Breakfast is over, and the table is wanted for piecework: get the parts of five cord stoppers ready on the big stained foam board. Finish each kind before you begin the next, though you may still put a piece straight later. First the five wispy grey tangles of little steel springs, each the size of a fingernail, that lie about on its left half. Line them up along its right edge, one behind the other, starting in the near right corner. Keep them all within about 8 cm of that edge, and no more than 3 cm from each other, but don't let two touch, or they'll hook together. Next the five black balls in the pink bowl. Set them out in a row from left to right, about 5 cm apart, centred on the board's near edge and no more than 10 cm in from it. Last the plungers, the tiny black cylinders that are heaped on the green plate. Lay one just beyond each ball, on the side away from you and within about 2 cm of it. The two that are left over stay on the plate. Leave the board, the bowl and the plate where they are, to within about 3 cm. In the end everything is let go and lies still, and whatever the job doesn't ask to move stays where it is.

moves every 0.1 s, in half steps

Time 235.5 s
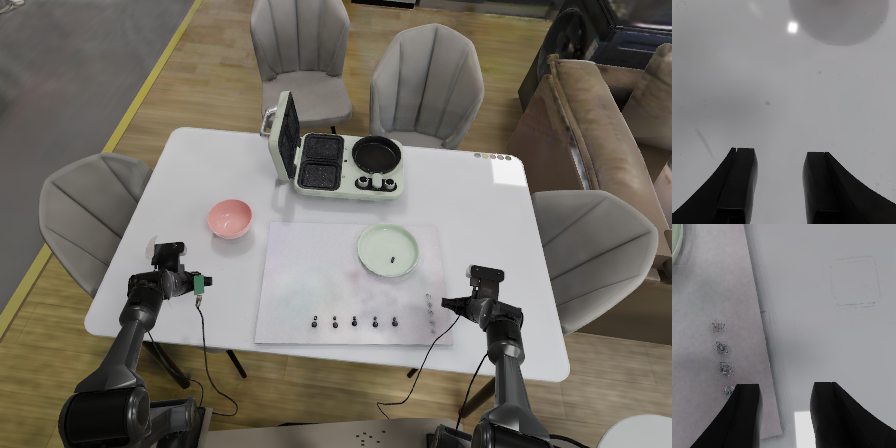C556 R585723345510588547598499479024 L413723358496588548600500508023

done
